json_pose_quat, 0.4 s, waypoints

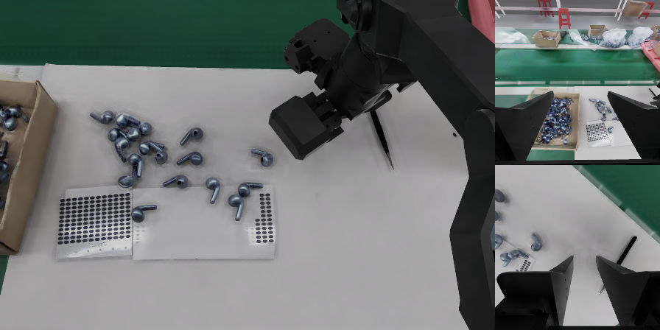R 411 -150 47, 11 11 -99, 61 -79 -2, 34. L 352 231 281, 77 -1 -64, -1 -100 0, 86. Camera 91 -48 612, 41 1 -91, 2 -100 0
{"right": {"position": [0.411, -0.150, 0.047], "rotation": [0.034, -0.943, -0.323, -0.070], "gripper": 0.034}, "left": {"position": [0.352, 0.231, 0.281], "rotation": [0.003, 0.904, -0.005, 0.427], "gripper": 0.086}}

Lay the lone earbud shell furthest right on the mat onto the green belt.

{"right": {"position": [0.363, -0.083, 0.041], "rotation": [0.077, -0.876, -0.455, -0.141]}}
